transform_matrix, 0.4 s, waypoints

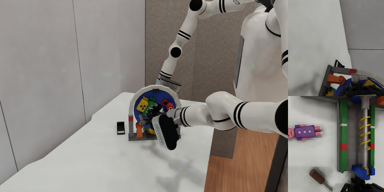R 433 -202 18, 31 14 -94, 86 39 34, 14. L 350 77 132, 76 -48 -44, 41 -18 90, 12. Camera 117 763 515, 32 -88 -37, -94 -34 0
right matrix: -0.412 0.856 0.312 0.433 0.911 0.388 0.139 -0.202 -0.002 0.342 -0.940 0.018; gripper: 0.014
left matrix: 0.512 0.407 0.756 0.350 0.857 -0.179 -0.484 0.077 -0.062 0.896 -0.441 0.132; gripper: 0.012

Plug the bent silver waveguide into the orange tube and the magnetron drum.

right matrix: -0.412 0.856 0.312 0.433 0.911 0.387 0.139 -0.202 -0.002 0.342 -0.940 0.018; gripper: 0.000
left matrix: 0.495 0.574 0.652 0.280 0.721 0.147 -0.677 0.063 -0.484 0.806 -0.341 0.127; gripper: 0.000
